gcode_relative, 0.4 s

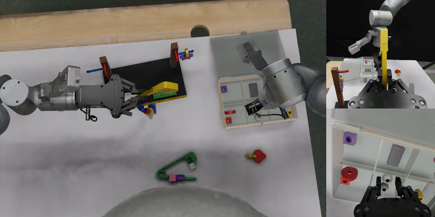R 330 -247 50, 0 -1 -100, 31 -95 1, 27. L 343 38 241, -7 -100 1, -99 7 7, 8. Camera 133 11 1190, 19 -2 -98, -8 -100 0

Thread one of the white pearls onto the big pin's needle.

T1 G91 G1 X-0.6 Y0.1 Z-8.0 A0.0 B0.0 C0.0 S26.5
T2 G91 G1 X0.0 Y0.0 Z0.0 A0.0 B0.0 C0.0 S0.0
